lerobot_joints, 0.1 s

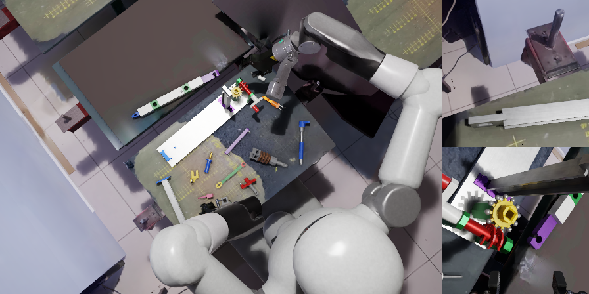R joints 107 56 -113 -76 23 -26 54, 534 -222 143, 26 53 -81, 70 47 54, 50. L joints -121 1 142 -126 88 -64 -3, 256 197 11, 19 50 -84, 94 -34 0, 24. Camera 329 67 1302, 6 -5 -100, -63 -77 0
{"right_j1.pos": 106.5, "right_j2.pos": 55.9, "right_j3.pos": -113.0, "right_j4.pos": -75.8, "right_j5.pos": 23.4, "right_j6.pos": -25.9, "right_j7.pos": 54.2, "right_grip.pos": 72, "left_j1.pos": -120.8, "left_j2.pos": 0.7, "left_j3.pos": 141.9, "left_j4.pos": -125.8, "left_j5.pos": 87.8, "left_j6.pos": -64.2, "left_j7.pos": -3.0, "left_grip.pos": 34}

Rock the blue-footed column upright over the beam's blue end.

{"right_j1.pos": 105.0, "right_j2.pos": 53.6, "right_j3.pos": -112.7, "right_j4.pos": -71.5, "right_j5.pos": 30.7, "right_j6.pos": -20.9, "right_j7.pos": 56.5, "right_grip.pos": 72, "left_j1.pos": -120.8, "left_j2.pos": 0.7, "left_j3.pos": 141.9, "left_j4.pos": -125.8, "left_j5.pos": 87.8, "left_j6.pos": -64.2, "left_j7.pos": -3.0, "left_grip.pos": 33}
